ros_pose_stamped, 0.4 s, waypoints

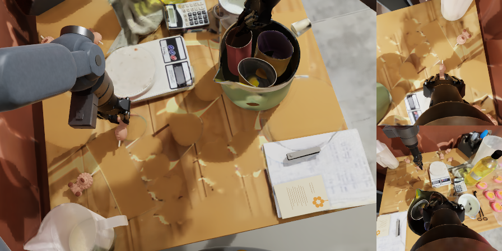R 607 5 142, -2 43 -90, 100 3 0, 14. L 442 281 18, 0 0 -100, 0 100 0, 20. Camera 145 1 856, 32 14 -94, 5 -99 -13
right_pose: {position: {x: 0.6065, y: 0.0050, z: 0.1420}, orientation: {x: -0.678, y: -0.701, z: -0.152, w: 0.161}}
right_gripper: {position: 0.0140}
left_pose: {position: {x: 0.4415, y: 0.2811, z: 0.0182}, orientation: {x: 0.002, y: 1.000, z: -0.001, w: 0.000}}
left_gripper: {position: 0.0201}

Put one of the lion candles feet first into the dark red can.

right_pose: {position: {x: 0.5770, y: 0.0100, z: 0.1762}, orientation: {x: -0.686, y: -0.661, z: -0.228, w: 0.198}}
right_gripper: {position: 0.0162}
left_pose: {position: {x: 0.4432, y: 0.2497, z: 0.0743}, orientation: {x: -0.111, y: 0.994, z: 0.001, w: -0.011}}
left_gripper: {position: 0.0108}
